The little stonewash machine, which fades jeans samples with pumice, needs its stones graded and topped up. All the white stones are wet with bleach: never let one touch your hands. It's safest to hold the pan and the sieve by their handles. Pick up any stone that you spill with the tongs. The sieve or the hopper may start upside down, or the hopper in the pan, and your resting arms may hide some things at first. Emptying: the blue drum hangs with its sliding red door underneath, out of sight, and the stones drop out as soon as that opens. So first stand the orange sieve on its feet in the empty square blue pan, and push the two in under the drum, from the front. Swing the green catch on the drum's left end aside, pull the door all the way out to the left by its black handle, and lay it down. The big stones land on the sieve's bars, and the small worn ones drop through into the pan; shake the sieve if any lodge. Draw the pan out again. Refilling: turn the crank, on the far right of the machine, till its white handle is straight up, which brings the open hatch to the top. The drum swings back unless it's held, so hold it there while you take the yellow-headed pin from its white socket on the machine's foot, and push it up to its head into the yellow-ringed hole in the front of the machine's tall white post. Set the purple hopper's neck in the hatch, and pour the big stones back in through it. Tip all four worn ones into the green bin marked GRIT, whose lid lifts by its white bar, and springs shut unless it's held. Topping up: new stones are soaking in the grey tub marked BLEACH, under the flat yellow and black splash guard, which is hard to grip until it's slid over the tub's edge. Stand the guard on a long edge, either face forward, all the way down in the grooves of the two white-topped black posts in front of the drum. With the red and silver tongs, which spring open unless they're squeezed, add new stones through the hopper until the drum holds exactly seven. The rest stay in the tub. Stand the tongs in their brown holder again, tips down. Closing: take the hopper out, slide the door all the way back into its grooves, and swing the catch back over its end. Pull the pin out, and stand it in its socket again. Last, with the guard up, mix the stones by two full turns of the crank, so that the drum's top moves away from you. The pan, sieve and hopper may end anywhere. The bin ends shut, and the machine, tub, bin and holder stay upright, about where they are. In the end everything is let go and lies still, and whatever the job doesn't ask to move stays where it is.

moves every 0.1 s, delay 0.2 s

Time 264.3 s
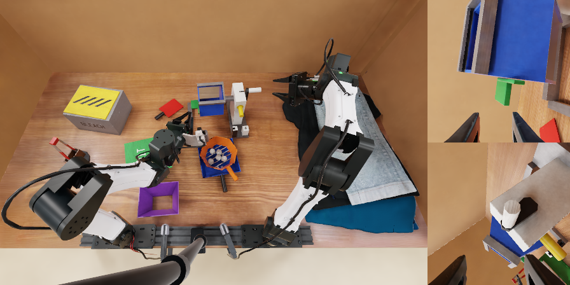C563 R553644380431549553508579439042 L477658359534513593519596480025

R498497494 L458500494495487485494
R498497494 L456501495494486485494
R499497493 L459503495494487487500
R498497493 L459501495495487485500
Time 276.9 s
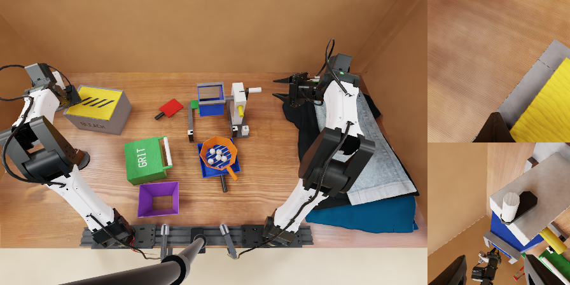C563 R553643378430548553507578438043 L357671387467576556586501550000

L530512504499503497500
L529512503499503497500
L528513504499503497500
L525513504499503497500
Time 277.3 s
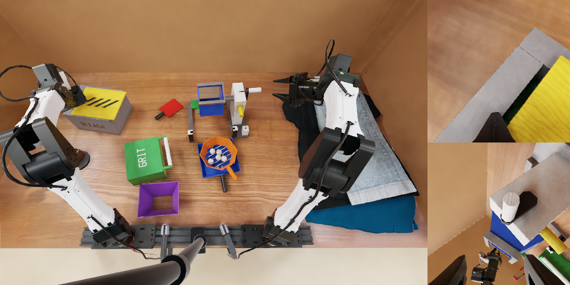C563 R553643378430548553507578438043 L363670387466576556586501551000

L520514505499503497500
L519514505498503497500
L520514505498503497500
L523514504498503497500
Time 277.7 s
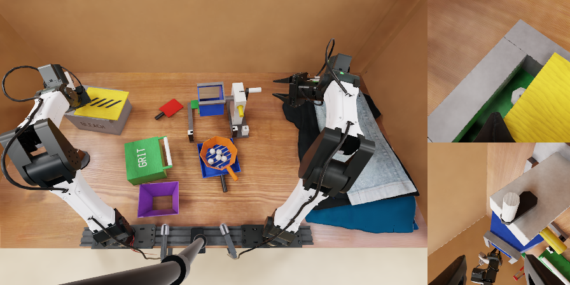C563 R553643378430548553507578438043 L365670386466575556586501551000

L524515504498504497500
L521515504498504497500
L517515504498503497500
L514515504498503497500
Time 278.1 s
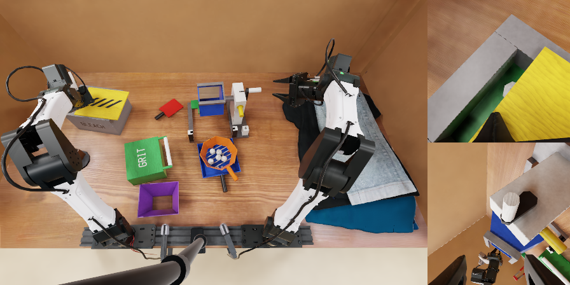C563 R553643378430548553507578438043 L369670386466575556586501551000

L514515505498503497500
L513515505498503497500
L513515505498504497500
L513515505498504497500
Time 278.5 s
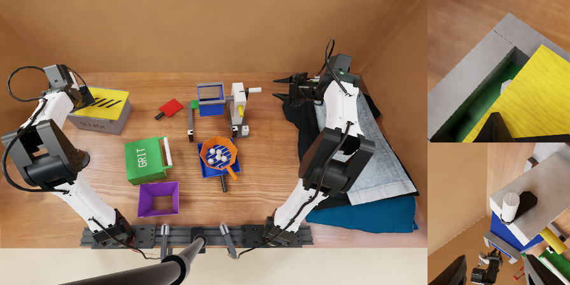C563 R553643378430548553507578438043 L369670386465575556586501551000

L513515505498504497500
L513515505498504497500
L513515505498504497500
L513515505498504497500
L516514504498504497500
L519514504498504497500
L520514503498504497500
L518514503498503496500
L515515503498503496500
L513514503498503496500
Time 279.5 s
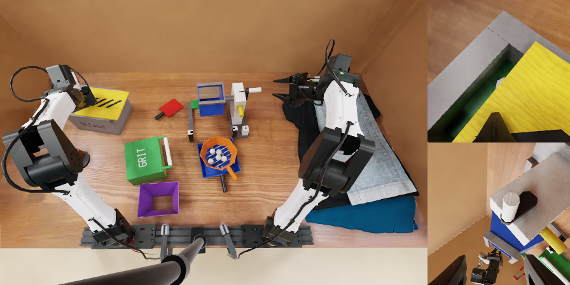C563 R553643378430548553507578438043 L371670386465575556586502551000

L512514503498503496500
L512514503498504497500
L512514503498504497500
L512515503498504497500
L512514503498504497500
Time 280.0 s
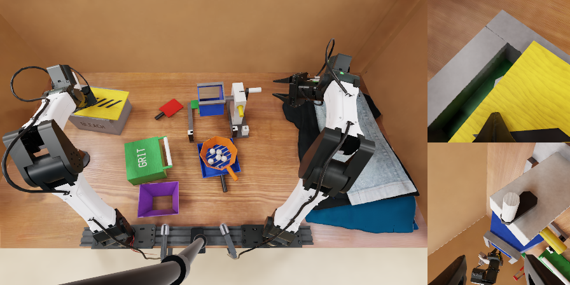C563 R553643378430548553507578438043 L371670386465575557586501551000

L512514503497504496500
L512514503497504496500
L510498504498504497500
L507482505499504497500
L505459509506508500500
